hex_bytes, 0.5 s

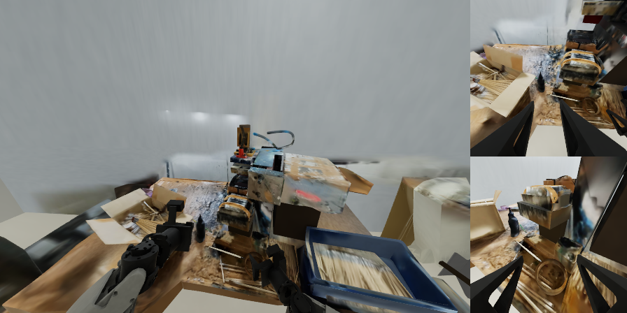R 106 557 378, -35 20 91, 93 0 36, 89. L -175 388 357, 7 46 88, 100 0 -8, 43. Base. Camera 719, 0 33 94, 100 0 0

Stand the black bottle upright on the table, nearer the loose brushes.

72C631A738629207F10007F980B8067FA7FB7FA8388048037FF
